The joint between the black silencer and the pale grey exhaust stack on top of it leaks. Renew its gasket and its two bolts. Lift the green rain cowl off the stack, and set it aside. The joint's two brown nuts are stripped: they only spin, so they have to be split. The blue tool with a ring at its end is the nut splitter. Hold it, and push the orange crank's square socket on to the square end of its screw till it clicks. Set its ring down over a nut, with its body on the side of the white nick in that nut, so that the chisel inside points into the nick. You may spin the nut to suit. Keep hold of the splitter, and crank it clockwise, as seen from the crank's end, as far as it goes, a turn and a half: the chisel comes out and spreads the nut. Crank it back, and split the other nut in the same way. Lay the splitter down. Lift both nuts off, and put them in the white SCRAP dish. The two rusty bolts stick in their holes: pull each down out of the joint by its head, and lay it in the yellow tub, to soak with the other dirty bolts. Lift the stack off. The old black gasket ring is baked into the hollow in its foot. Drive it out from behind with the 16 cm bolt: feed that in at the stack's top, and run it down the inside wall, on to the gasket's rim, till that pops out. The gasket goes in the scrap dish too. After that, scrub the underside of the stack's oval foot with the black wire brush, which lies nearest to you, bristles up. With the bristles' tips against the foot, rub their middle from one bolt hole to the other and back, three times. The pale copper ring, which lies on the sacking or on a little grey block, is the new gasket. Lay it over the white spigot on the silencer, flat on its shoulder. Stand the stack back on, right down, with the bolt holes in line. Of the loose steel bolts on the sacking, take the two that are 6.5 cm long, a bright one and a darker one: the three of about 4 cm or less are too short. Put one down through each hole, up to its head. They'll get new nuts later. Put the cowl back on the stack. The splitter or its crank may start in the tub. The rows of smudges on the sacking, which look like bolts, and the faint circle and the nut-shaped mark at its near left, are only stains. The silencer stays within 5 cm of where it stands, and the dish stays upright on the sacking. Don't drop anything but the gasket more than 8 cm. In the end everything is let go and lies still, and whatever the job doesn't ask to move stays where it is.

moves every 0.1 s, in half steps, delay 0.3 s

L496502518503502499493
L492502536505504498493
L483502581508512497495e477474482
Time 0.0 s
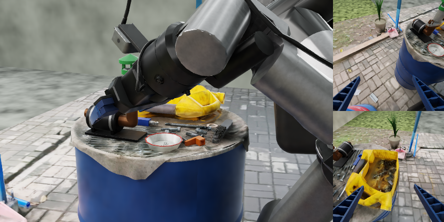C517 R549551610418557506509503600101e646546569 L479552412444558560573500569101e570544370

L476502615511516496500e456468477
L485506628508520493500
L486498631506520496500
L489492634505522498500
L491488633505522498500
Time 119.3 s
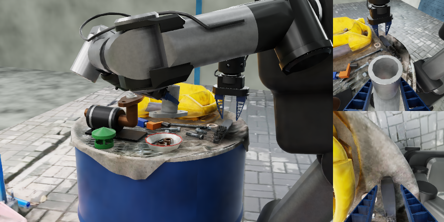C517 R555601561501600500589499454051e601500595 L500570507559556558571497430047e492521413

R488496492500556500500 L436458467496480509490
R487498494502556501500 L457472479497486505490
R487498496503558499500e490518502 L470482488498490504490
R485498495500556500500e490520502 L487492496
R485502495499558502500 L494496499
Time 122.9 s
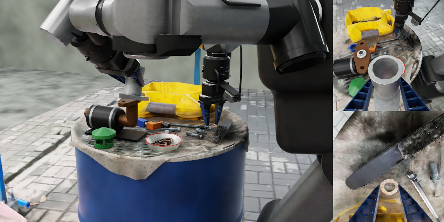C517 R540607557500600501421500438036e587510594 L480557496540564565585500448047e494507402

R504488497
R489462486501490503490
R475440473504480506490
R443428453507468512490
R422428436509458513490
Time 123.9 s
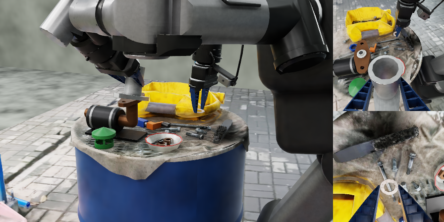C517 R522587542492600505447500415036e571503585 L480557496540564565585500448047e494507402

R387442457500474500490
R384452464499474497490e434476420
R380460469497474496490e434480406
R394474485497480496490
R414488494496484494490
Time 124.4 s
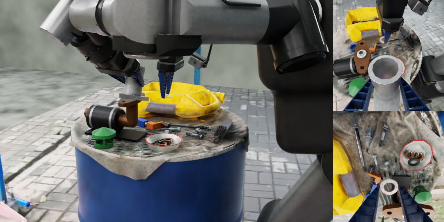C517 R494573530491600504474502404036e553497569 L480557496540564565585500448047e494507402

R445500498496490494490
R466502497496496498490
R485500499e492492476
R496498500e499488488
R497496505
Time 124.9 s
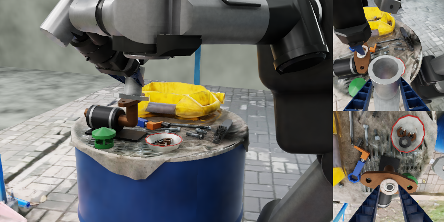C517 R475570528495600501488500401036e542498551 L480557496540564565585500448047e494507402

hold
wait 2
R497504501
R496510500
R497512501
R499514502
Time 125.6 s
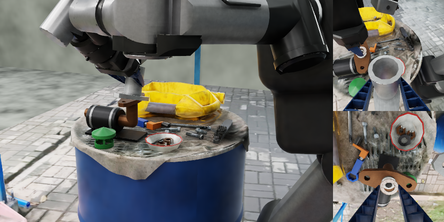C517 R474570528495600500488499401036e541497549 L480557496540564565585500448047e494507402

R499512502e500490491
R502512501e500486491
R498504504
hold
hold
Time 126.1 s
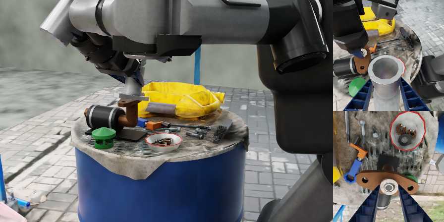C517 R474573528495600500487499401036e541497548 L480557496540564565585500448047e494507402

hold
hold
R501500498500500500514
R501500498500500500511
R500500500500500500507
hold
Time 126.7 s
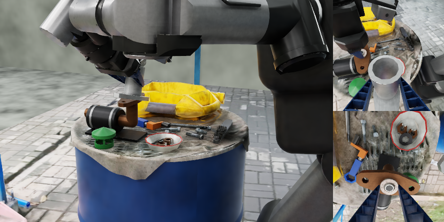C517 R474574528495600500488499401039e541496548 L480557496540564565585500448047e494507402

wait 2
R500490500
R500478500
R529466509501506503478
R556458522502512505478
R577498533504510506488
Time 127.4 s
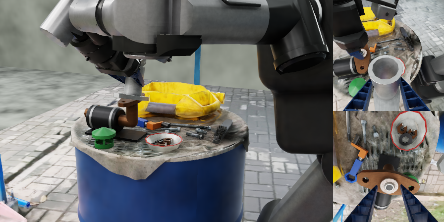C517 R474572528495600500488500401046e543494551 L480557496540564565585500448047e494507402

R588544533504510506500e559472581
R592578531503506504500e550498571
R584586529503504504500
R582592524
R580596523500500500500
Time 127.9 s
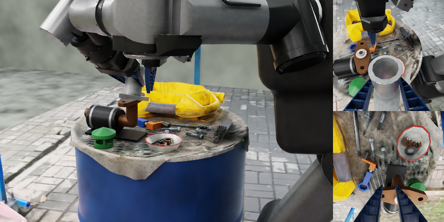C517 R492576535489599504477501403025e553488566 L480557496540564565585500448047e494507402

R566580520e528556547
R558566519e528560544
R536544508
R525528503
R510512503
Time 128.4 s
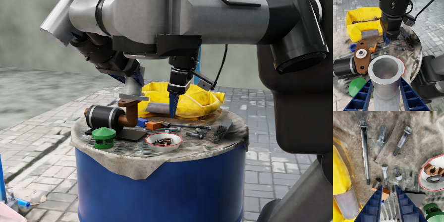C517 R508596541487599505476501403025e560495577 L480557496540564565585500448047e494507402

R508506502e507510508
Re505508507
hold
hold
hold
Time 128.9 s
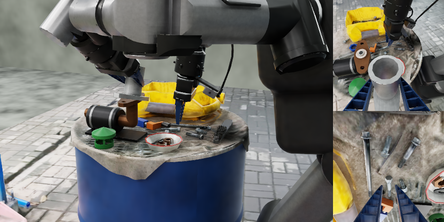C517 R511600542487599504476501403025e562499580 L480557496540564565585500448047e494507402

R500506500
R500514500
R502526501
R502534501
R503528499e504532506
R503520499e505530507
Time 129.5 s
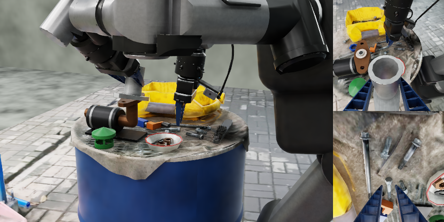C517 R511602542487599504476501403025e562501580 L480557496540564565585500448047e494507402

R502514496
R500510500
R498504499499500502475
R500502500499500502475
R502500501500500500484
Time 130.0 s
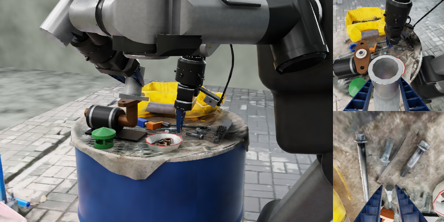C517 R511607542487599504476501403025e562506581 L480557496540564565585500448047e494507402

R500500500500500500484
R500500500500500500484
R500490500
R500480500
R494458499491512505490
R488442501484524510490
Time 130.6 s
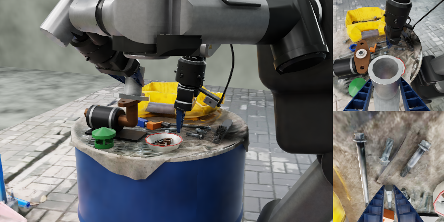C517 R512607542487599504476501403017e564506582 L480557496540564565585500448047e494507403

R480450504475538515490 L497498512504502497490
R479466503468548516490 L494498526509502495490
R484476506464550514490e561518534 L491496560515500492490
R485478504464550511490e560520531 L484496583519496487490e481532558
R484478506460550510490 L484498592521490488490
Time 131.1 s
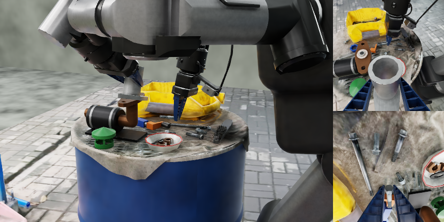C517 R508596542477597491452481414017e572503587 L479557499541562567585501447047e493509405

R484476506459548507490 L484500592519484489490
R483476507458546504490 L490506591519482489490
R482476505456544503490 L492512590518478491490
R482478509453546500490 L501518558512486494490
R482478509453544497490 L510520529504498495490
